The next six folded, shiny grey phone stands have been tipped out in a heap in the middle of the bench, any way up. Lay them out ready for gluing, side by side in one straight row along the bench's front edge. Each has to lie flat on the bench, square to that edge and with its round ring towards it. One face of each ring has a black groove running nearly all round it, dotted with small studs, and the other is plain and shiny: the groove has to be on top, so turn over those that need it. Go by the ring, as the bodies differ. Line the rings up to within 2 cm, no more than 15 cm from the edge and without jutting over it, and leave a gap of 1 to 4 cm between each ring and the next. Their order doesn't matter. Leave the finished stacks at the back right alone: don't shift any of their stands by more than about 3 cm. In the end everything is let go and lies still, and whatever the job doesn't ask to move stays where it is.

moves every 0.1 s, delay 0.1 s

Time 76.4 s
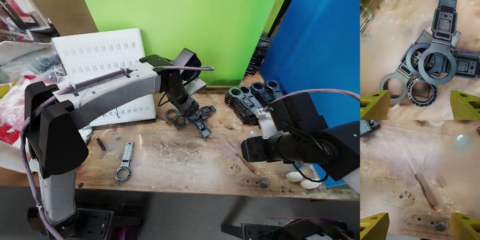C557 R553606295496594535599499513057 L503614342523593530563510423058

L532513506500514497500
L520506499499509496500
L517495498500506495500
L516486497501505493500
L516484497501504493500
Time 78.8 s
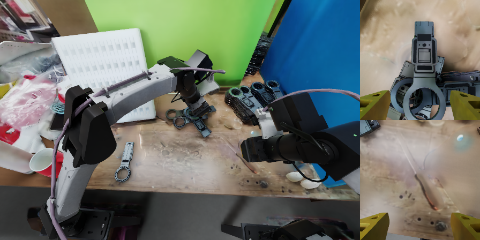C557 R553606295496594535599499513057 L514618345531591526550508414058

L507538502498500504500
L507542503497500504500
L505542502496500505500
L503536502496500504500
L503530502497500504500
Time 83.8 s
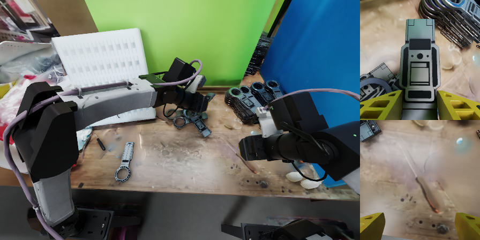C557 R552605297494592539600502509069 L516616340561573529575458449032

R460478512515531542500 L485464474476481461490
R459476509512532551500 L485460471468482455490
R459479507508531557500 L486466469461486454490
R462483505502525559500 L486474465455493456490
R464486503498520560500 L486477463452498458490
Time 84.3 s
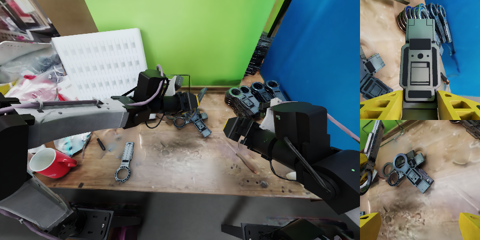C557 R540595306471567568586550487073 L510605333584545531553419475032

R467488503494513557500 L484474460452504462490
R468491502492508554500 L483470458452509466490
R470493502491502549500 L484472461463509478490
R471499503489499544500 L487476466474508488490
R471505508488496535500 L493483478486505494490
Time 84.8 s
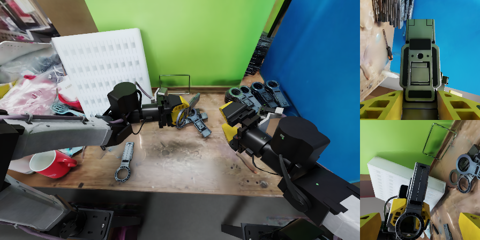C557 R530586312448527581525595484073 L503595320598512517508403523032

R470508513488495527500 L496489490493503497490
R474512516488495515500 L498498497495501499490
R478512516489496507500
R484497512496497504500
R487484507501498504500
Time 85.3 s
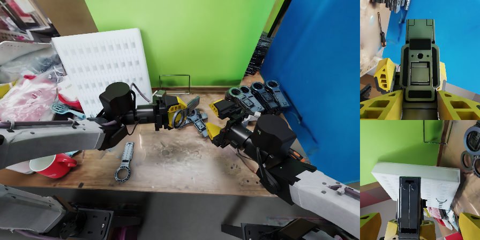C557 R522594319440521577495595470073 L502590315599509512504406534032

R490483502503498503500
R491485501503498502500
R493485502503498502500
R493485502503498502500
R494489501503498501500
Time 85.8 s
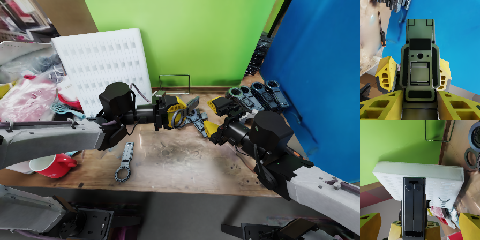C557 R520592320439520577493595470073 L501590315599509511504406535032

R496495500
R498498500
R499498500
hold
hold
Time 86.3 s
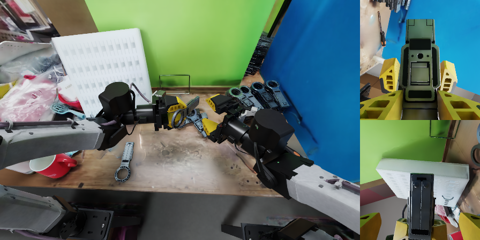C557 R519590321438518576493596472073 L501590315599509511504406535032

hold
R496503510499501499500
R492506520497501498500
R488508524496501498500
R488508522497501498500
R490508517497501498500
R492508513498501498500
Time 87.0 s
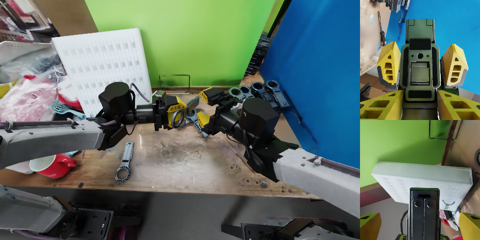C557 R515592328438521575494595469073 L501590315599509512504406535032

R495506510
R496506508498501499500
R499504505
R500503503
R501504501
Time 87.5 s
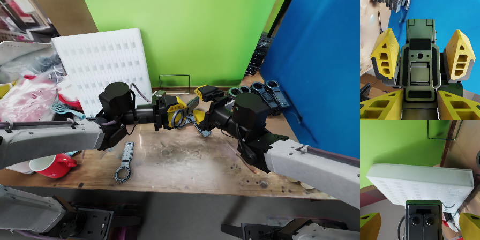C557 R512593332437522574495595468073 L501590315599509512504406535032

R501504501
R501504501
R501504502
R501504502
R501502502
R501501501500501500482
R501501501500501500482
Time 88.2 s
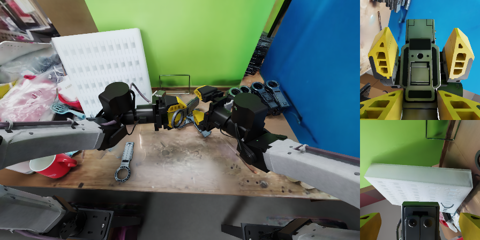C557 R512594332437523574496594467069 L501590315599509512504406535032

R501501501499501500460
R501501501500501500460
R501501501500500500461
R501499501500500500469
R501500501500500500469
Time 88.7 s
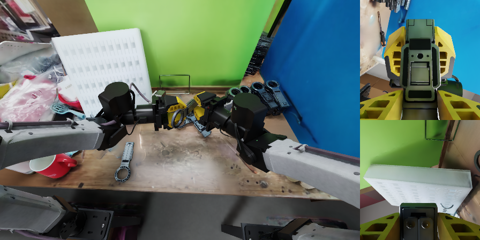C557 R512594332437523574496594467032 L501590315599509512504406535032

R501499501500500500469
hold
hold
L501500500500500500518
L501500500500500500518
L501500500500500500516
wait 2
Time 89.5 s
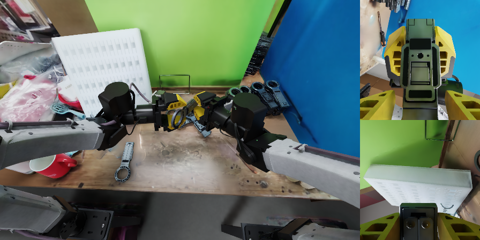C557 R512594332437523574496594467032 L501590315599509512504406535048

hold
R507497490501501498490 L487500498502497501500
R516495481502501496490 L474499496503493503500
R526499475503501484490 L465501495509488511500
R532507473504501471490 L465501497515485518500
R539521476504498458490 L466503499522485525510
R543529479505495451490 L466505502526486529510
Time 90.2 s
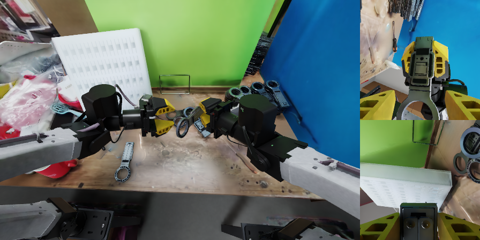C557 R518596324443539572515591462032 L491591311595522521514407534050

R546532483505488446490 L464509504527489534505
R546529487505481443490 L464509505527492538500
R546531490502474444490 L463505507527497543500
R546535491499469444490 L462498508528502545500
R544545491494466448490 L460497506526509549500
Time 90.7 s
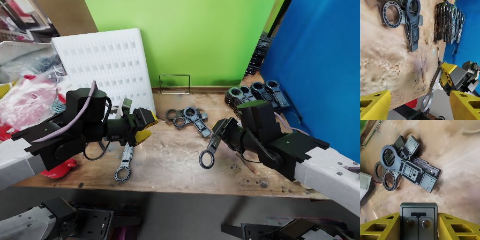C557 R533613313471578555576554464032 L474599307572559536556419520057

R543551490490465451490 L456501504522514552500
R534544493492472465490 L451504503517521554500
R525537496495480476490 L448507502512525555500
R516528498496488486490 L444511501508527549500
R512528495494494490490 L441514500504527544500
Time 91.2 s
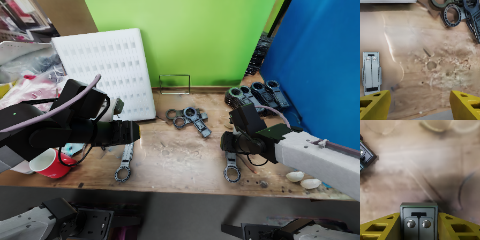C557 R543630311495592538599509493032 L454604302531589533595469493057

R511525493493497493490 L449510501504520529500
R509520495495499495490 L460506503504513517500
R507512497498500496490 L476504502503508509500
R506507498 L487505499501505506500
R505504498 L494505499499503505500
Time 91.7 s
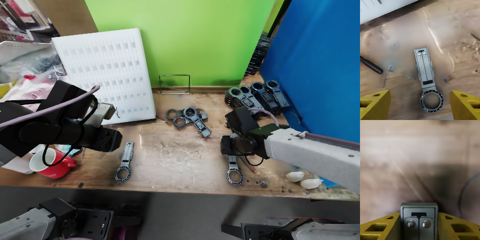C557 R544637309499595531600502497032 L438606302512593534597497474057

R505504498 L495505500499502504500
R505504498 L495504500499501503500
R505504498 L495504500
R504504497 L496504500
R504505496 L498504499
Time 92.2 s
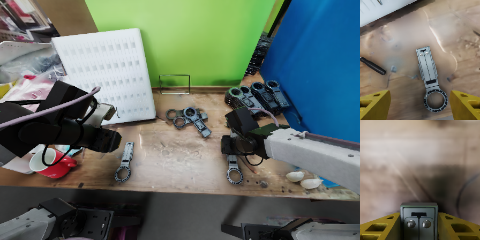C557 R544637310500595532600501497032 L437606302511593534596499472057

R504505495 L499504499
R503505495 L499503499
R502503497 L500502500
hold
hold
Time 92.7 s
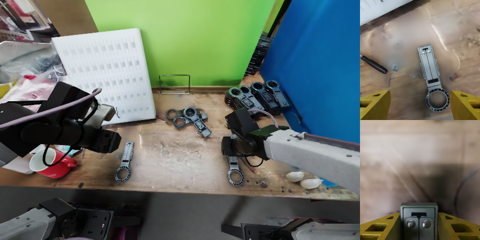C557 R545638309501595531600500496032 L437607301509594533596500472057

hold
hold
R500499499500500501523
R500497499500500501523
R499496499501500501519
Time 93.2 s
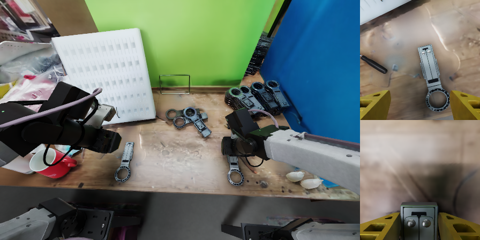C557 R546638309501595531600500496043 L437607301509594533596500472057

R499495499
R499489498504500502500
R498483498506499503500
R495470499508496504500
R491460501510492504500
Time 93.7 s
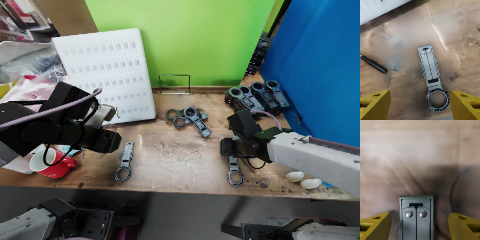C557 R546636308500594533600501496053 L437607301509594533596500472057

R475452510509481502505
R459447522508471501505
R441447537509463501500
R433452543509460500500
R438477535506463499500
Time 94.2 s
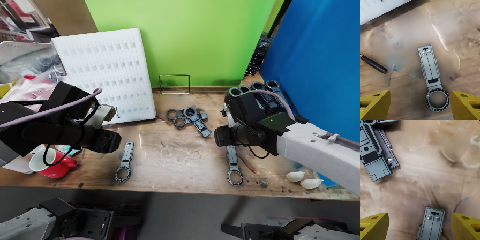C557 R536619316492590543598499522057 L437607301509594533596500472057

R444495530505466499500
R462510518501477499500
R475514509497485499500
R483506503498492501500
R485496504500494503500
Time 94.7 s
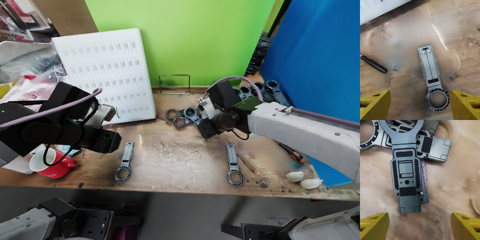C557 R523623324485591538587494550057 L437607301509594533596500472057

R485490504501496504500
R485489504502496504500
R486489503501497504500
R486490503501497504500
R488492502501498504500
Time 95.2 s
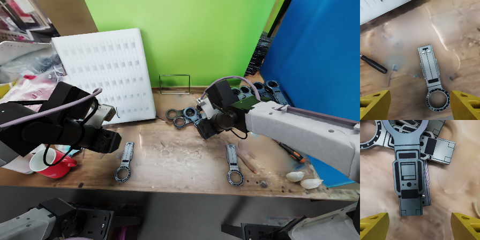C557 R522623325483591538585494552057 L437607301509594533596500472057

R493497500
R497499499
hold
hold
hold
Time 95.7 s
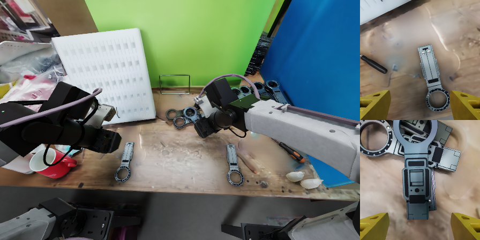C557 R520621325480590538585496553057 L437607301509594533596500472057

hold
R502511497497500497500
R503523493494499495500
R505531492492499494500
R506533492491499493500
R505527495493500494500
R503521499495500496500
